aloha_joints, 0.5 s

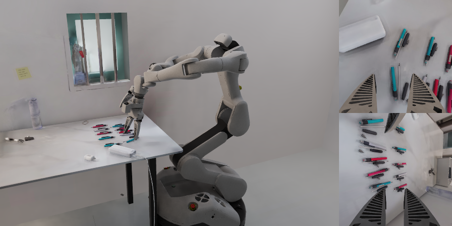R joints -34 -70 -51 -140 -28 -63 57, 583 -249 134, 67 0 -74, 74 0 67, 49. L joints -22 15 111 -75 -173 3 63, 604 -5 45, 25 0 -97, 37 -92 10, 95. Camera 975 1682 810, -32 -88 -34, -94 35 0
[-0.386, 0.259, 1.946, -1.305, -3.014, 0.058, 1.107, 0.79, -0.585, -1.221, -0.890, -2.443, -0.487, -1.100, 0.992, 0.41]

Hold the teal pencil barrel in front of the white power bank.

[-0.380, 0.253, 1.949, -1.298, -3.012, 0.057, 1.101, 0.41, -0.586, -1.221, -0.889, -2.442, -0.485, -1.099, 0.992, 0.41]
